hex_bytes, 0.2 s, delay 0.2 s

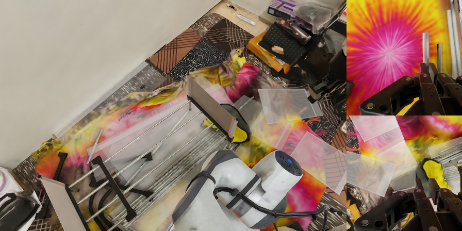R 382 509 305, 1 100 -1, -90 1 -43, 16. L 160 788 17, -26 91 -31, -74 2 68, 7. Camera 890, 0 90 44, 100 0 0

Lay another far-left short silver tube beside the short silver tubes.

800800800800800800D237C17D289E8028087FEFEF
